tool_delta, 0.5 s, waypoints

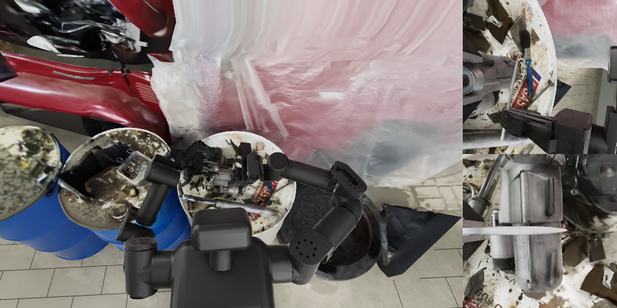R 8 1038 500, -32 94 11, 95 31 10, 8. L -83 1009 558, 81 58 7, 9 0 -100, 36. Camera 1176, -1 85 53, 100 1 0

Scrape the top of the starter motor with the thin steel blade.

R517571482488496501492 L500500500500500500489
